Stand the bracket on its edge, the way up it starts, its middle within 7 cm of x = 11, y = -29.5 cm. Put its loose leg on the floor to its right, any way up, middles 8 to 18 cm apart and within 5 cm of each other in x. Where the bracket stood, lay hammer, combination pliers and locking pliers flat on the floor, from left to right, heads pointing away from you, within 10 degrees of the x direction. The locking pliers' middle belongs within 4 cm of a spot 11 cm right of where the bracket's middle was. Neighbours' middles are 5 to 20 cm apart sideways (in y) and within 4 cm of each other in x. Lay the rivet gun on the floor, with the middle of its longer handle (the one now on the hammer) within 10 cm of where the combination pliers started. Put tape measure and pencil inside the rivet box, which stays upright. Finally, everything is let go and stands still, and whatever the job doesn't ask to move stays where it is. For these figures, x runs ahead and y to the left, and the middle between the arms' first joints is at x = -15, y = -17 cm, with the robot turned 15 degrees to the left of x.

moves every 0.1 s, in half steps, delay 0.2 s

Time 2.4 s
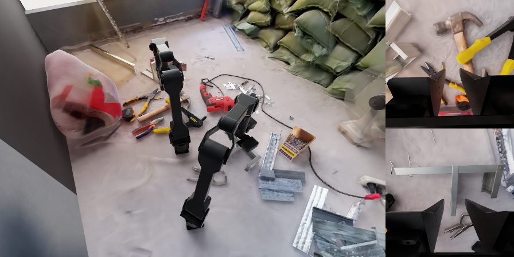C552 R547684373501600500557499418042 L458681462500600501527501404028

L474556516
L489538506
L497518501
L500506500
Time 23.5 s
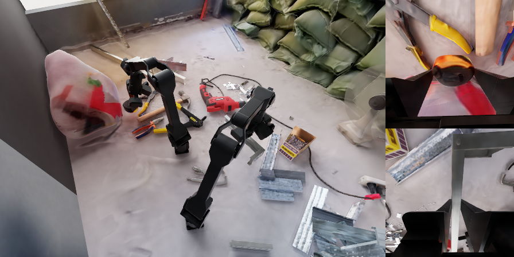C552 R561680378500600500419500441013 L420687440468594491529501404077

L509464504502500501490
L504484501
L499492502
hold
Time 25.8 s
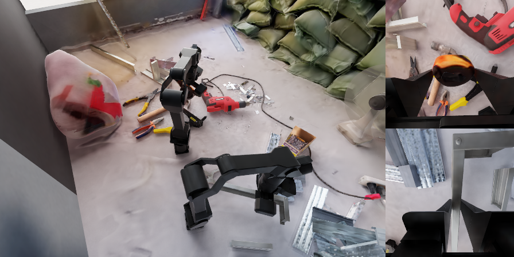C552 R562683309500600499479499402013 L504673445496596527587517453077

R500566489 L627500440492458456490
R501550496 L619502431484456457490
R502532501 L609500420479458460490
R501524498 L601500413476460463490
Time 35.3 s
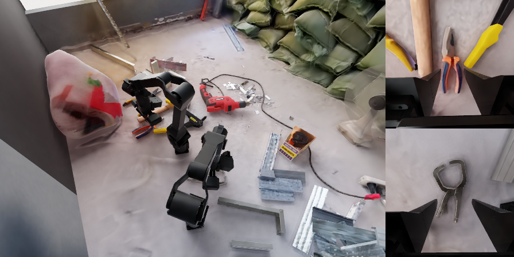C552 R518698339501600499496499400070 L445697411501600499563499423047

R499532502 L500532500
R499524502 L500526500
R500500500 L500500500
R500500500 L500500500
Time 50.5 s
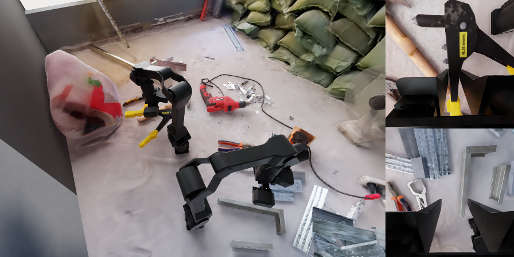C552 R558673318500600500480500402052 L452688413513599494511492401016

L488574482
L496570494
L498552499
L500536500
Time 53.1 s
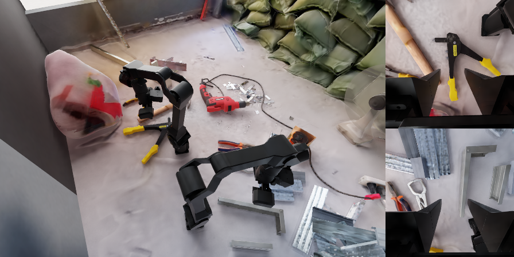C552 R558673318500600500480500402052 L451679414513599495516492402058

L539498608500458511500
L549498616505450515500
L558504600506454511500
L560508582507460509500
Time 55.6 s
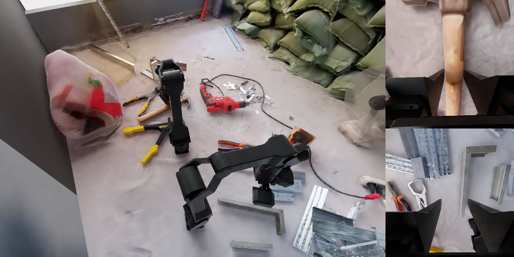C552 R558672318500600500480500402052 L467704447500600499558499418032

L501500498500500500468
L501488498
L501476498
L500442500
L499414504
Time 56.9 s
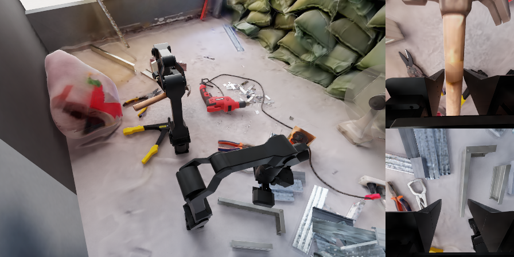C552 R558673318500600500480500402052 L467680446501600498558498418032

L499496502
L499496502
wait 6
L513500499
L527498496500502500490
L560496485500506500490
L586496478500510500490
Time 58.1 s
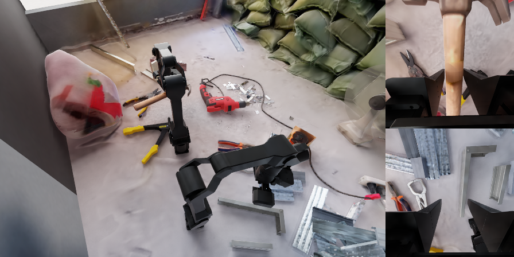C552 R558672318500600500480500402052 L471679446500600499557500418032

L615492470499518497490
L630494465499524497490
L635496463498532499490
L633498462498536499490
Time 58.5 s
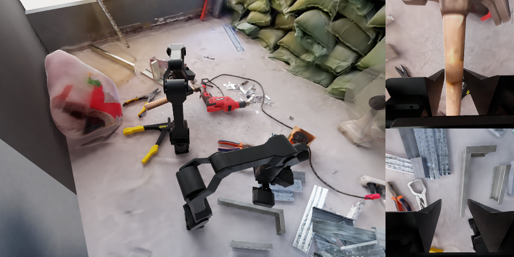C552 R558672318500600500480500402052 L494677441500600500545500411032

L629500452498538499490
L626500442500538500490
L619502431500538500490
L617502426500540500490
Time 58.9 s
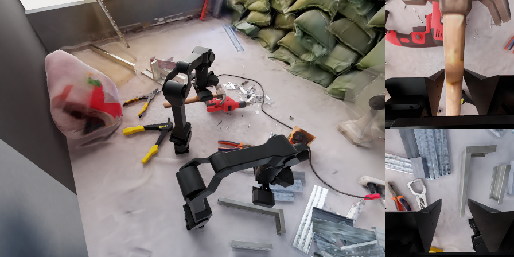C552 R558672318500600500480500402052 L516677433500600499523500403032

L617504426498536499490
L619506431498532499490
L617508438498524499490
L612508445500520500490
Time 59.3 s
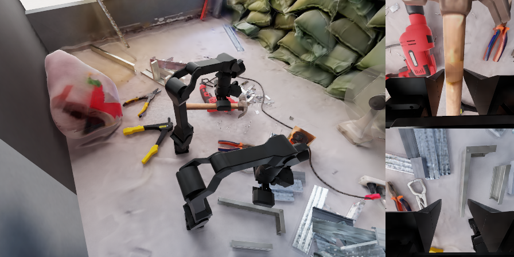C552 R558672318500600500480500402052 L540677418500600500497500400032

L588534457500514500490
L568556469500510500490
L541588484
L523604492
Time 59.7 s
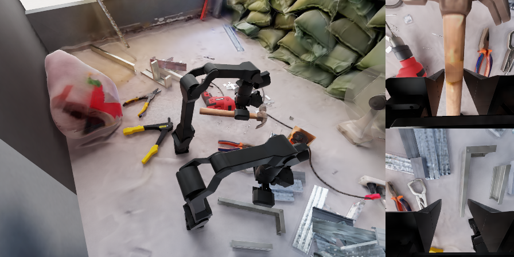C552 R558672318500600500480500402052 L560686409500600499485499401032

L508588497
L503562499
L500540500
L498530499
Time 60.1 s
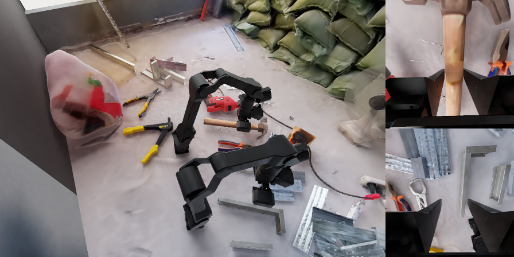C552 R558672318500600500480500402052 L562701408500600499485499401032

L498516499500500500516
L500506500500500500516
L498502499500500500515
hold
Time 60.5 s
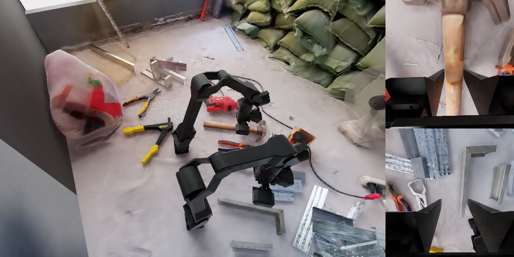C552 R558672318500600500480500402052 L562704409501600500485500401048

L496504499
L494504498
L496504499
hold
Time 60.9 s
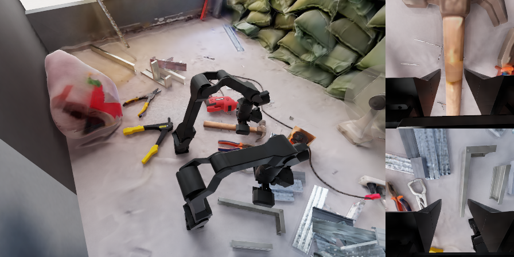C552 R558672318500600500480500402052 L562704408501600500485500401047

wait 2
L500488500
L500476500
L502442501
L500418500
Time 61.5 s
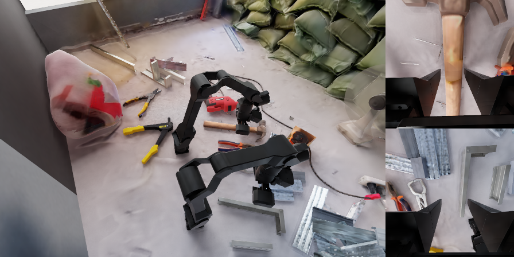C552 R558672318500600500480500402052 L562701409500600500485500401047

L500404500
L498404499
L498432499
L498456499
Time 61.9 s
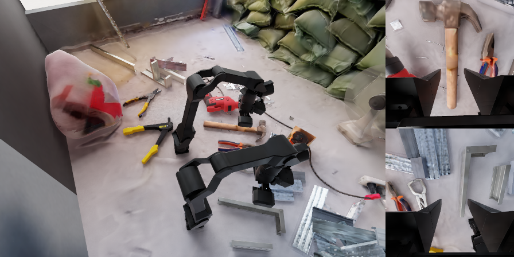C552 R558672318500600500480500402052 L562683408500600499485500401047

L500482500
L500492500
hold
hold
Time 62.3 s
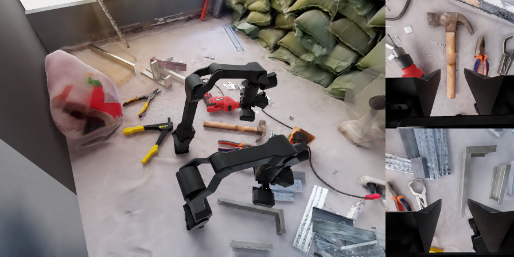C552 R558672318500600500480500402052 L562679408500600499485499401047

hold
hold
hold
hold
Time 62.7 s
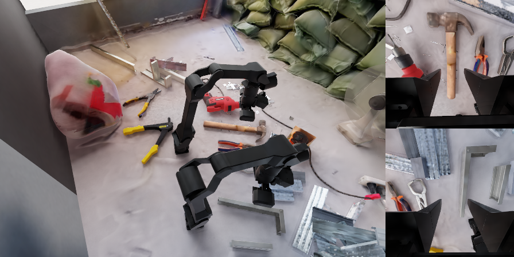C552 R558672318500600500480500402052 L562679408500600499485499401047

hold
hold
hold
hold
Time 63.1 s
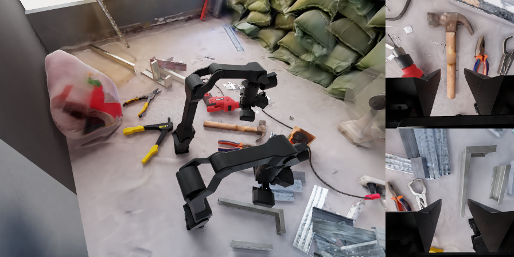C552 R558672318500600500480500402052 L562679408500600499485499401047

hold
hold
hold
hold
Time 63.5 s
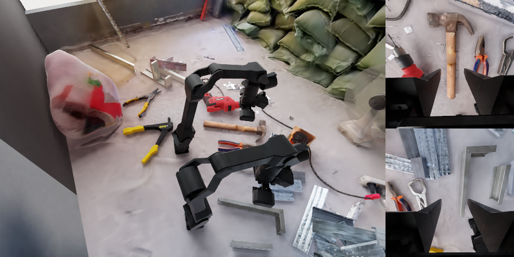C552 R558672318500600500480500402052 L562679408500600499485500401047

done
